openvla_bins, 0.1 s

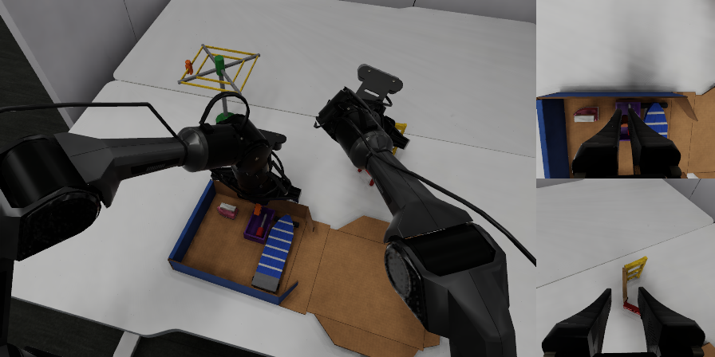R 209 -103 754, 44 -4 90, 78 50 -36, 36. L -16 38 740, 9 40 91, 95 25 -20, 9. Camera 689, 0 -59 -81

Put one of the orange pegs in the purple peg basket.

128 128 128 128 128 128 90 128 128 128 128 128 128 0
